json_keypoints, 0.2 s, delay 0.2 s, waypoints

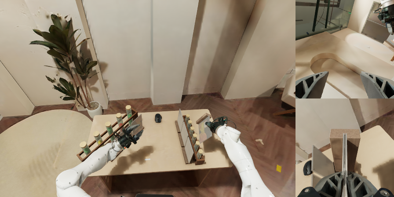R 627 -401 303, 80 14 -59, -14 -90 -41, 6. L 537 96 362, 48 -80 38, -20 -51 -83, 43. Camera -59 8 1243, 71 3 -71, 3 -100 -2
{"right": {"points": [531.9, -418.0, 373.6, 629.3, -389.2, 308.4, 625.7, -412.5, 297.8]}, "left": {"points": [479.7, 191.5, 316.8, 530.5, 79.8, 335.3, 543.1, 112.4, 388.3]}}

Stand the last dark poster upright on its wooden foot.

{"right": {"points": [525.4, -303.5, 390.7, 627.1, -273.0, 333.8, 623.6, -289.1, 322.4]}, "left": {"points": [480.2, 191.8, 316.7, 530.7, 79.9, 335.3, 543.3, 112.6, 388.7]}}
